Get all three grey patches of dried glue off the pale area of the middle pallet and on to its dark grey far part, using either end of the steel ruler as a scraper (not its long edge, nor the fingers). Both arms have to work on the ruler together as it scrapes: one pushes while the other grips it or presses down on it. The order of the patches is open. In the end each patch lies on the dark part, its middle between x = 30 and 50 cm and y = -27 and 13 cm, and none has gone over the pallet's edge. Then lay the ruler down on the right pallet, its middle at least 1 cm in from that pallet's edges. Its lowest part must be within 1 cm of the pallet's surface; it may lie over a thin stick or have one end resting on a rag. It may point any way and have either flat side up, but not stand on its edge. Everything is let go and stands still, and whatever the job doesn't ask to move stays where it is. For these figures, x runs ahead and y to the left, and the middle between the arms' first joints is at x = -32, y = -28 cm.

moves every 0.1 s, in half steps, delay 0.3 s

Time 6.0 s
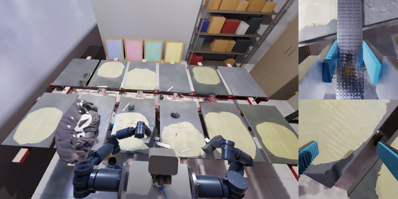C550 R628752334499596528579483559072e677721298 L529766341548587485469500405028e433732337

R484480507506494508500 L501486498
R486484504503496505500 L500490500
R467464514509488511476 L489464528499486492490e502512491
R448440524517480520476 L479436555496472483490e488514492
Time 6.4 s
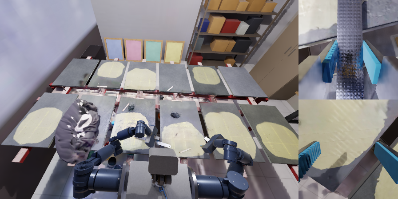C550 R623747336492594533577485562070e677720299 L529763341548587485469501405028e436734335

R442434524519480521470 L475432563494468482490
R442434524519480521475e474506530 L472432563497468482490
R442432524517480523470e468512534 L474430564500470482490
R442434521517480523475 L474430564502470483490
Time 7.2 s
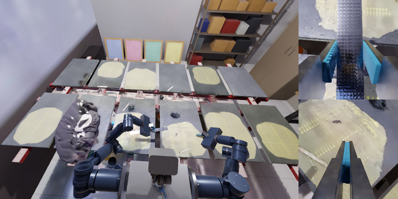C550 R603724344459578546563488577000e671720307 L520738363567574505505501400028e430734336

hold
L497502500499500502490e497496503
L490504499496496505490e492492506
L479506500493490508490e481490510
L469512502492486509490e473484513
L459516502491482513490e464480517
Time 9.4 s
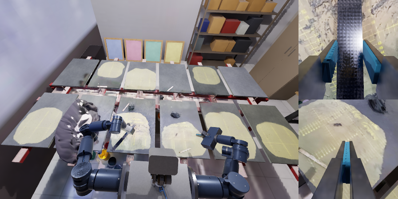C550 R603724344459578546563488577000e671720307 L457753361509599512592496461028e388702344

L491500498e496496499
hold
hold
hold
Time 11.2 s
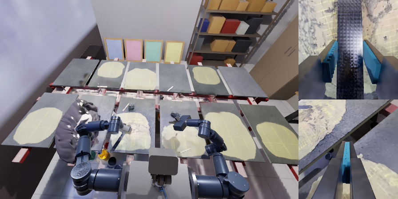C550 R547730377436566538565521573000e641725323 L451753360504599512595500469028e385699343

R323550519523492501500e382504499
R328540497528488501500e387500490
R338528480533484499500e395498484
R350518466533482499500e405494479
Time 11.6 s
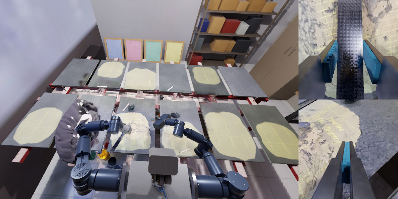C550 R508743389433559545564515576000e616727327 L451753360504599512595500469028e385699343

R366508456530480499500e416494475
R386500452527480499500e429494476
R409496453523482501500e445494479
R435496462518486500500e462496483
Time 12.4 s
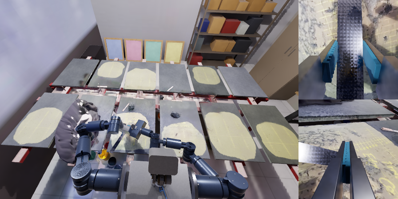C550 R457749377422541547544483588000e584726319 L451753360504599512595500469028e385699343

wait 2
R501506498500500497500 L500502500
R500510497 L500504500
R498510499 L500506500e514540499
R498510499498500499500 L500506500e518552500
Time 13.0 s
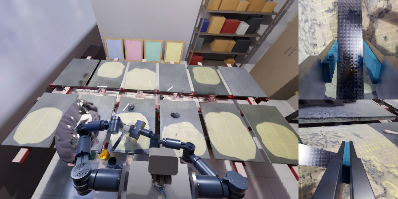C550 R456749376422541547544482588000e583725319 L451753360504599512595500469028e385700343

R500510497 L501506498
R500508497 L500504500
R498506499500500497500 L500504500e518538497
R500506500 Le525550498
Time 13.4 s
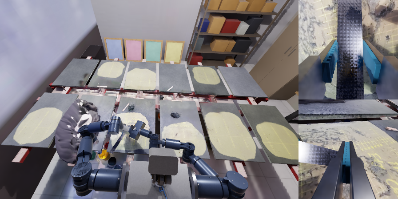C550 R456752375422542547544483588000e582726319 L451754360504599512595500470028e388706343

R500506497 L501504498
R500506500 L501504498
R500506500498500499500
R500506500 L500502500e511520496
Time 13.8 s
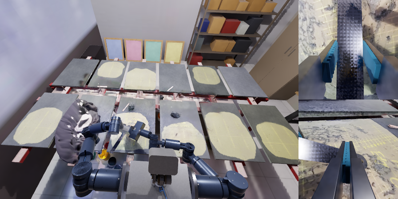C550 R456753375423543546543482588000e582726318 L451754360504599512595500470028e390712343

R500504500 L500504500e513524498
R500504500 L501504498
R498504499500498497500 L500502500
R501504498 L500502500
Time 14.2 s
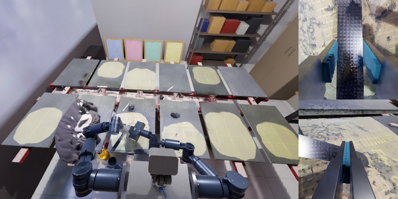C550 R456754375423544546543483588000e582726318 L451755360504599512595500470028e391713342

R501504498 L500504500
R500506500
R498506499
R498504499 L500502500
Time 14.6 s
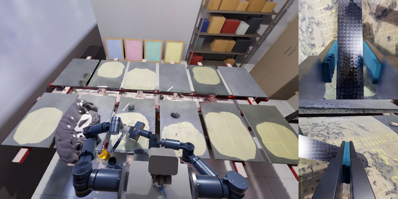C550 R456755375423545546542482589000e581725318 L451755360504599512595500470028e392714342

hold
hold
hold
hold
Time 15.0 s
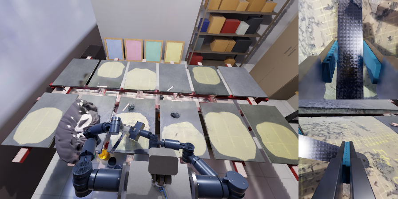C550 R455755375423544546542482589000e581725318 L451755360503599512595500470028e392715342

L499500502
L500500503
R505502512499504502500 L505500512
R509502523 L506500524
R509502526499504502500 L508502528
R509502526497506503500 L508502528504500498490
R506502518 L506500518e508512499
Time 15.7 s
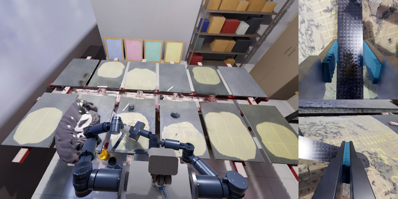C550 R456755377423544547543482588000e581726318 L451756362503599511595500469028e392715342

R504504517500504503500 L500504518504506498490e504516495
R505506522499504504500 L499508526505512497490
R505506522499504504500 L499508526505512497490
R505504522499504504500 L500506524507512498490
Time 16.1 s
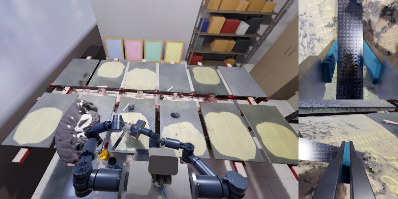C550 R458756382424543549547484587000e581725318 L453756367505599514594500467028e393716342

R505504522499504504500 L499506526508512497490
R506506524499504504500 L498506527507512495490e495522490
R506506524499504504500 L498508527505512497490e498524490
R506504521499504504500 L499508523507512498490
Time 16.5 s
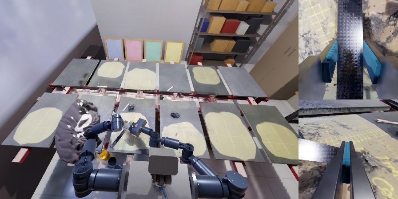C550 R459757387424541551550486585000e580726317 L452758373508598518591500457028e391718341

R509504521500504503500 L505502525504508498490
R512502523499506502500 L510500525
R513502525 L513500525
R513502525500504503500 L512500526
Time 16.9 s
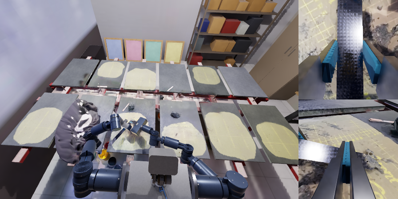C550 R460757392424539553553488584000e579727316 L453759378512597521587500450028e390720339

R513500525500506503500 L512498526e523504507
R514502523 L513498525500502500490e525504505
R514502523500504503500 L513500525
R510502516 L508498518
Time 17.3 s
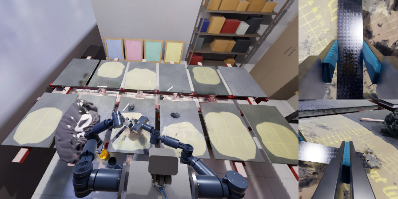C550 R463757398426537556556489582000e579726316 L455759384512597521586500449028e393719341

R508502515500502500500 L508498518
R513500522500504500500 L513498522
R514500523502504501500 L515496526499500502490
R514500523502504501500 L513496525
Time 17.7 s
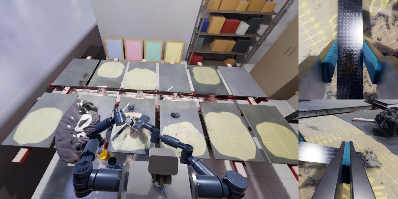C550 R465757401426536557558491581000e579726316 L457759387512597521586500449028e397719342

R514500523 L513496525498502499490
R514500523502504501500 L515496526
R514500523 L515496526499500502490e530492508
R510502516502502501500 L510498519e527498505
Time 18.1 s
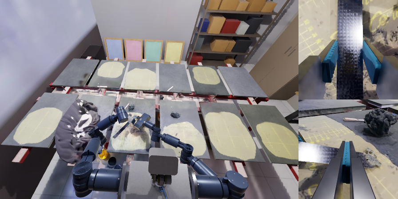C550 R468757406428535559560490579000e579726316 L460759392512597520586500448028e401716344

R511500518502504501500 L511496518
R514500520 L513496522497500500490
R514500523500504500500e499488507 L514494523496500502490
R514498523500504503500 L515494526
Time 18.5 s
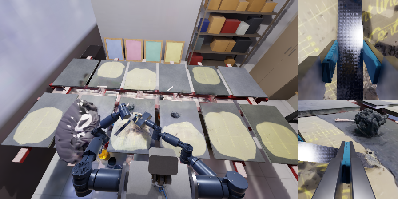C550 R471757411429534562562490577000e578725317 L463759397511598519585500448028e406714346

R514498523502502501500 L515494526499500502490
R513500522502504501500 L514494523497500503490
R513500522 L514494523e541484504
R510500516500502500500 L511496520497500500490e536492502
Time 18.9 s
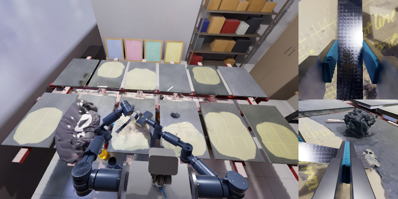C550 R474757416430533564565491576000e577723317 L466758403510598516585500447028e412710347

R500496500 L500496500
R490496484500498500500 L490496481
R490498481 L487500481
R492500482500498500500 L489504482
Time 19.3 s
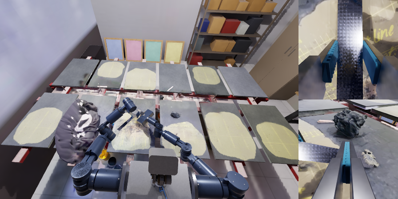C550 R476756419431532565566490574000e575721317 L468757406509599515585500447028e418707348

R490504481498496499500 L487506481504500498490e482536490
R489504482 L487508481505500497490e479544487
R492502485 L489508482505498497490
R492504485498498499500 L487508484505498497490
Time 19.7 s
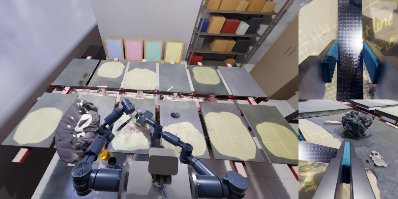C550 R473756415430532564565490576000e577724317 L466757402510598516585500447028e414711347

R490504487e506494508 L489508485
R494502489500498500500 L490506487504500498490
R497502492 L492504491
R509476489 L502488483508488494490
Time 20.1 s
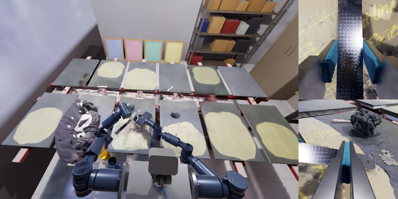C550 R471757411429533562564491577000e579725317 L464758398512597520585500447028e410718345

R520452489503500503500 L511468472515476492490
R518472497 L504482483508486497490
R507496501 L500498497
hold
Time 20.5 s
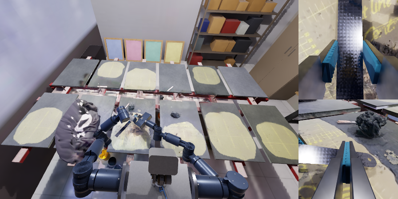C550 R471754408428533562563491578000e582725319 L463756394514595526588500453028e408722343

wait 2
R501502493500500497500 L499502489500494500490
R500504484500498494500 L498502477500490500490
R500506482500496494500 L499504473500490500490
R500506482501496493500 L498504472500490500490
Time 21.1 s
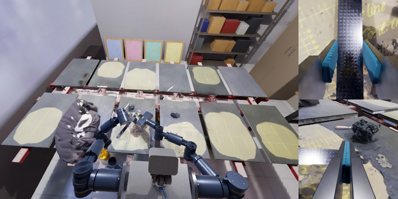C550 R473751408429532562563490577000e586725321 L464754393514595529590500457028e408724342

R500506482501496493500 L497504473500490500490
R500504482500498494500 L498506475500488500490
R500504482500498494500 L499506473500488500490e492498501
R494504479500496494500e500510494 L495502475e482492503
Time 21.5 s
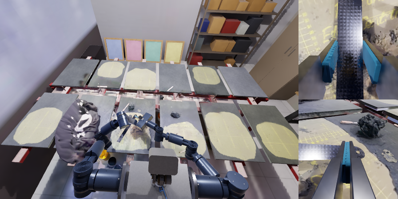C550 R472753404428536560560488579000e589725322 L463755387512595530593500464028e408727341

R490502478501496496500e495512490 L488500477499498502490
R487504473498496499500 L490502475
R490502475500494497500 L490502475497498500490
R488502477498494496500 L490500475e480492501
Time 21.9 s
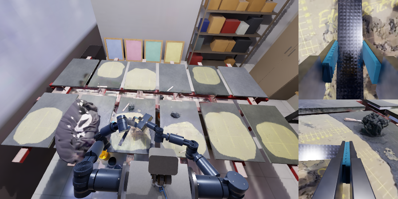C550 R472753399429539559558484580000e590725323 L462756381510595531596500471028e407728340

R488502477500496494500e491508492 L490500475e476488503
R490500481e492516488 L490500481499498502490
R489502480500496500500 L490500484496498502490
R486500477 L490498484
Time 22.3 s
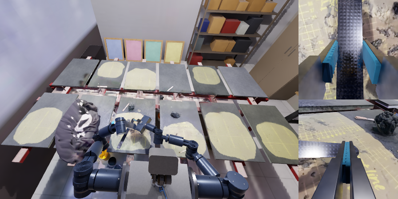C550 R469754394428541556554484582000e589725322 L460756376509595529596500472028e405728340

R484498478498496499500 L489498482496502502490e478482505
R483498477 L489498482e474476506
R484498476501496498500 L487496484496500502490
R486498477501494498500 L489496482
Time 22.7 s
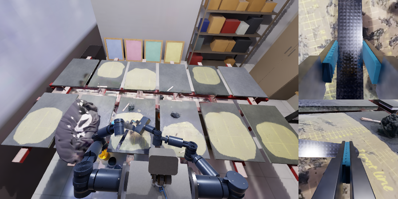C550 R466754389427542553551483584000e588726321 L458756371508596526596500471028e402727340

R484498478 L489496482496502502490
R483498477500496500500 L489498482e476478503
R489498482 L492498488497500500490e473474503
R490500484500496497500 L490496487497502500490
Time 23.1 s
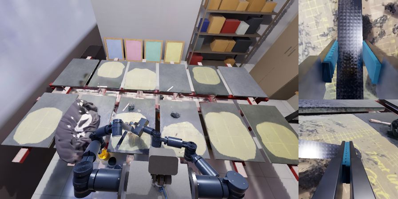C550 R463753385426542552549482585000e586726321 L456755367507597524596500471028e399724341

R487500478 L487496481496502502490
R486498477500496500500e491506492 L486498480
R486498477 L487498481497502500490e476482500
R484500476500496500500 L487498481496504502490e473478501
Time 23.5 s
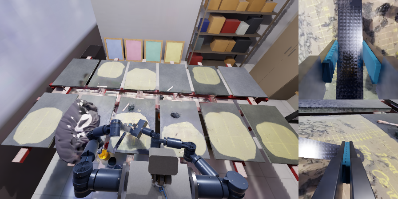C550 R461754381425543549546482587000e585726320 L454755364507597521595500469028e395721341

R484500476500494500500 L484498481496502502490
R486498477498496499500 L486498480496502502490
R489498485 L490498487
R487498484501496498500 L490498487497502500490e480484499
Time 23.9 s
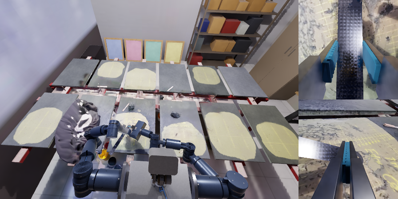C550 R457753376423543547544481588000e583726319 L451754359506598518594500467028e392719341

R486500477 L487498481e476480498
R484498476500496500500 L486498480496502502490
R486498477500494500500 L487498481
R486500477 L487498481497502500490
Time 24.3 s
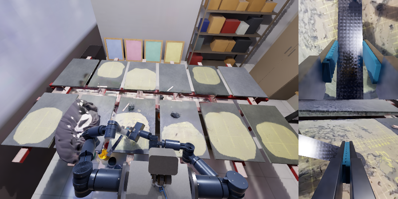C550 R454753371422544545541481589000e581726318 L448754355506599516594500466028e388717340

R484500476500496500500 L486498480496502502490
R484498476 L486496480496502502490e483482498
R490498487 L492498488e483482498
R497512495498498499500 L498508499
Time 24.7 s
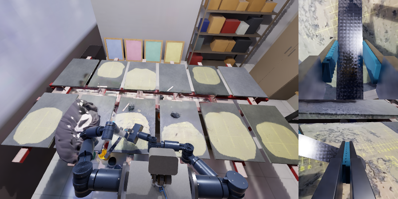C550 R451753366421544542538481591000e580725317 L445753351505599513593500463028e386715340

R498524499497498495500 L500518503
R500518500 L500514503
R500508500 L500504503
R502504501 L502502504
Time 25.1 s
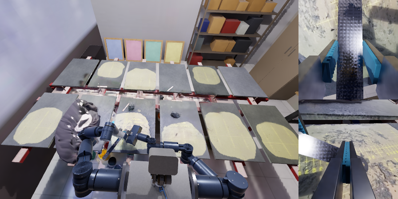C550 R449755363421546540536482592000e578725317 L444755349505599512593500463028e384714339

R504502511500502500500 L505500512
R509502521502504501500 L509500521
R509500523500504503500 L510500525
R509502526499504502500 L509502526503502500490
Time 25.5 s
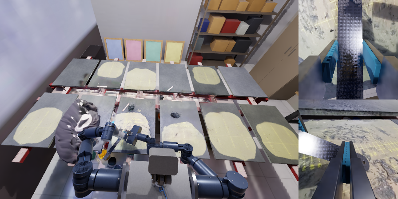C550 R449756365421546541536482591000e578725317 L444756350504599511593500463028e384715339

R510502525499504502500 L509502526
R509502521499504502500 L509502521
R506502521500504503500 L503502521503508497490
R505502522499504504500 L499504526505516497490
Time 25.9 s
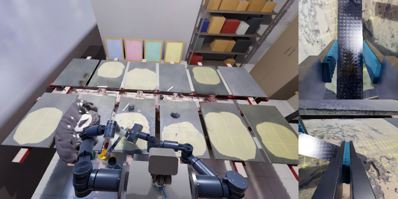C550 R451756370422545543539482590000e579725317 L446756356504599512592501462028e385715339

R505504522497504503500 L498506527505516497490e494520489
R506504521500504503500 L499506526505514497490e496522489
R506504521500504503500 L499506526505514497490
R506504521497504503500 L498506527505516497490
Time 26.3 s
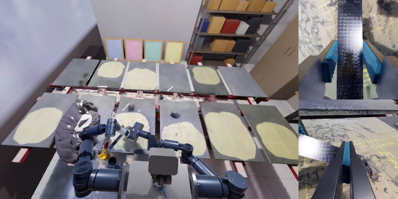C550 R453756374422543545542484589000e579726317 L447757360507599514589500454028e384716339

R506504524499506504500 L498506527505516497490
R505504522 L498506524505514497490
R510504519500502500500e503496505 L506502521503506497490e507514498
R517502520500504500500 L514500523e522514505
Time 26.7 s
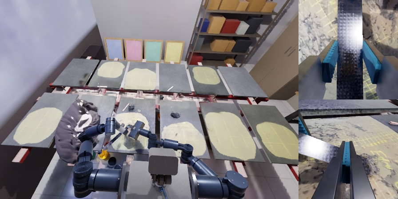C550 R454757379422542547546485588000e579726316 L446758366512598517583500444028e382719337

R517500523 L517502523
R517502523500504500500 L519502521503500500490
R519502521500506500500 L517500523
R517502520 L517500523501500498490
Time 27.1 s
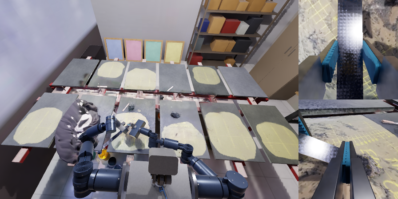C550 R456757384423541550548486586000e579726316 L448759371514597518580500440028e384720337

R516502519500502500500 L516500519
R516500519499504502500 L516498519
R517500520500504500500 L517498523e523506507
R517502520500504500500 L517498523e526508507
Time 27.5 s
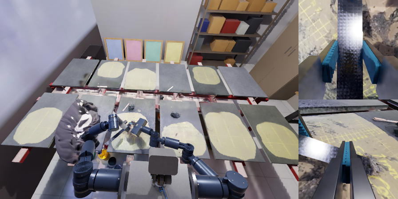C550 R460757388425541552551486585000e581726317 L452759375514597519580500440028e387720338

R517502523500504500500 L519500521
R519500521500504500500 L519500521
R517500520500504500500 L519498521
R517502520500504500500 L517498520
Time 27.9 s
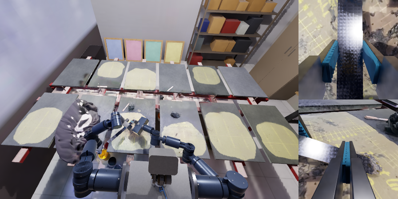C550 R464757393426540554553486583000e583727318 L456759380514597519580500440028e392720340

R517500520499504502500 L517498520
R517500520499504502500 L517498523
R517502520500504500500 L517498523
R519500521500504500500 L519498521e525502505
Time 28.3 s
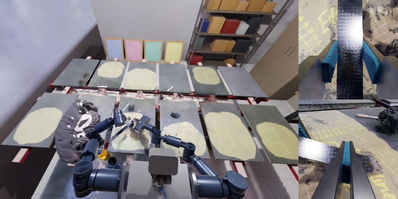C550 R468757398428540556556487582000e584726319 L459759385514597519580500440028e397719342

R519500521500504500500 L519498521e526504504
R517500520500504500500 L519500521
R517500520499504502500 L519500521
R517500520499504502500 L519498521
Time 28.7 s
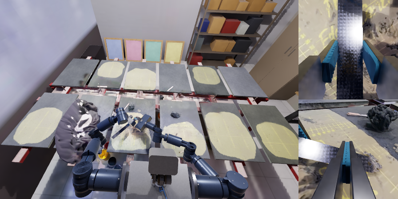C550 R471757402429540558558487580000e586726320 L463759389514597519580500440028e401718343

R517500520500504500500 L519496521
R519500521502504501500 L519494521499500502490
R517498520500504503500 L519494521
R517500520499504502500 L519496521497498500490
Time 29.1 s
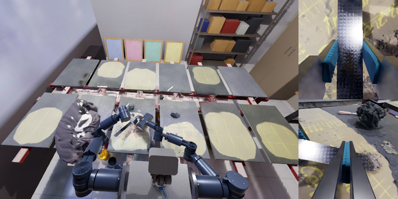C550 R475757406431540560561487578000e587726321 L467759393514597519580500440028e406716345

R519500521500504500500 L519496521e537492506
R517498517500504500500 L517494520499500502490e537494503
R517498517499504502500 L517496520
R517500520500504503500 L519496521499500502490
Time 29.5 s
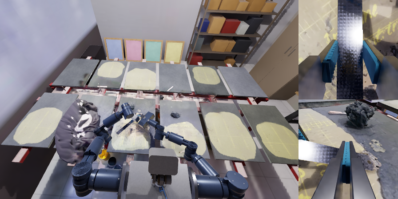C550 R479757411432539562563488577000e588726321 L470759398513598517580500440028e411713347

R517500520502504501500 L519496521
R517500520500504500500 L519494521497500503490
R517498520499504502500 L519494521
R517498520500504503500 L519494521497500500490e540482500
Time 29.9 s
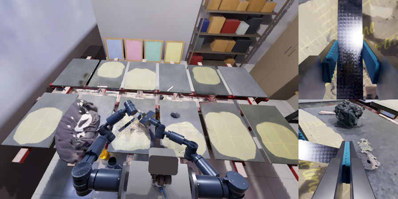C550 R482757415434538564566488575000e589726322 L474758402512598516580500440028e418710348

R519500521500504503500e500506497 L519496521e544480498
R512500513 L515496513
R497498495 L498496496499500502490
R487496481500498497500 L487498481
